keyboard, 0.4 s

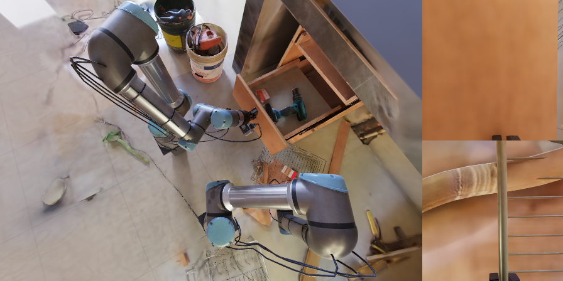R 475 1201 -20, 0 100 0, 45 0 89, 8. L 234 856 369, 62 71 34, -62 71 -34, 7. Camera 1309, 1 96 27, 100 -1 0

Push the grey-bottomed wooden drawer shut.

R> x7 L> d38 r11 w21
